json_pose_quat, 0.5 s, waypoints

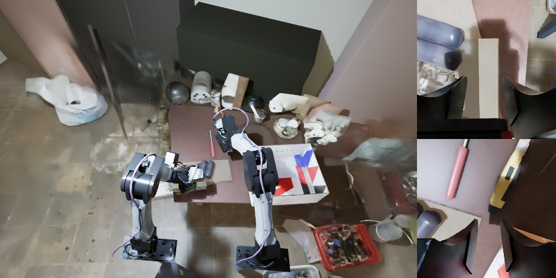R 505 -76 90, 47 14 -87, 52 -84 15, 34. L 306 75 49, 14 -77 -62, -99 -16 -2, 53. Camera -98 7 1093, 54 1 -84, 7 -100 3
{"right": {"position": [0.505, -0.076, 0.090], "rotation": [0.001, 0.924, 0.283, 0.256], "gripper": 0.034}, "left": {"position": [0.306, 0.075, 0.049], "rotation": [0.272, 0.683, -0.588, 0.338], "gripper": 0.053}}

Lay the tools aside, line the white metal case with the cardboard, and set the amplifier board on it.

{"right": {"position": [0.506, -0.076, 0.090], "gripper": 0.033}, "left": {"position": [0.297, 0.076, 0.037], "rotation": [0.281, 0.691, -0.583, 0.322], "gripper": 0.000}}
